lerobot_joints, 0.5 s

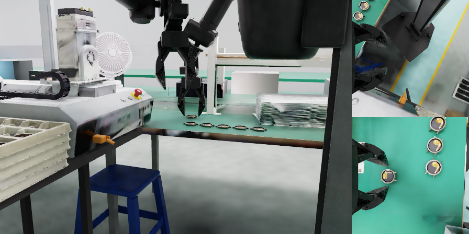R joints -106 -17 156 -85 -45 9 30, 456 -206 14, 0 0 -100, 90 44 0, 59. L joints -85 38 -101 -109 -6 -57 -89, 259 128 173, -20 17 -96, 64 77 0, 59. Camera -342 827 277, 64 -74 -21, -76 -65 0
{"right_j1.pos": -105.7, "right_j2.pos": -17.3, "right_j3.pos": 156.2, "right_j4.pos": -85.4, "right_j5.pos": -45.4, "right_j6.pos": 8.6, "right_j7.pos": 30.0, "right_grip.pos": 64, "left_j1.pos": -85.5, "left_j2.pos": 38.4, "left_j3.pos": -100.8, "left_j4.pos": -108.5, "left_j5.pos": -5.8, "left_j6.pos": -56.6, "left_j7.pos": -89.1, "left_grip.pos": 64}

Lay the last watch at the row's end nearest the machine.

{"right_j1.pos": -104.4, "right_j2.pos": -18.8, "right_j3.pos": 153.9, "right_j4.pos": -85.2, "right_j5.pos": -43.2, "right_j6.pos": 9.8, "right_j7.pos": 31.1, "right_grip.pos": 64, "left_j1.pos": -85.5, "left_j2.pos": 38.4, "left_j3.pos": -100.8, "left_j4.pos": -108.5, "left_j5.pos": -5.8, "left_j6.pos": -56.6, "left_j7.pos": -89.1, "left_grip.pos": 64}
